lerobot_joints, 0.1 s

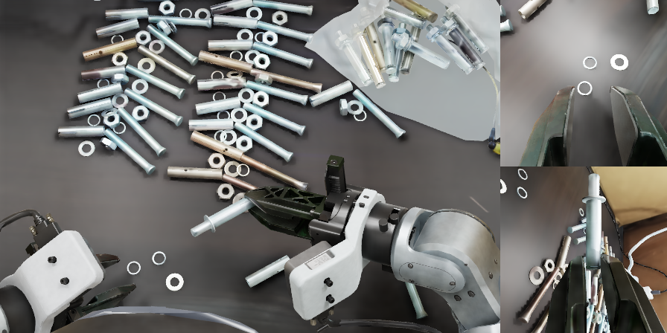R joints -30 -20 4 18 -35 -56 48, 269 -9 90, 24 90 -35, 53 18 83, 10. L joints 6 62 -16 -29 -32 22 -21, 201 117 32, 46 -62 -64, -80 -60 1, 25. Camera 85 -19 759, 31 3 -95, 9 -100 0
{"right_j1.pos": -30.3, "right_j2.pos": -19.7, "right_j3.pos": 4.5, "right_j4.pos": 18.2, "right_j5.pos": -35.2, "right_j6.pos": -56.2, "right_j7.pos": 48.3, "right_grip.pos": 12, "left_j1.pos": 6.1, "left_j2.pos": 61.8, "left_j3.pos": -16.0, "left_j4.pos": -28.8, "left_j5.pos": -32.5, "left_j6.pos": 21.5, "left_j7.pos": -20.5, "left_grip.pos": 30}

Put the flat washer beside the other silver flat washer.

{"right_j1.pos": -30.3, "right_j2.pos": -19.7, "right_j3.pos": 4.5, "right_j4.pos": 18.2, "right_j5.pos": -35.2, "right_j6.pos": -56.2, "right_j7.pos": 48.3, "right_grip.pos": 0, "left_j1.pos": 10.2, "left_j2.pos": 60.9, "left_j3.pos": -10.9, "left_j4.pos": -32.3, "left_j5.pos": -35.0, "left_j6.pos": 15.1, "left_j7.pos": -21.4, "left_grip.pos": 32}
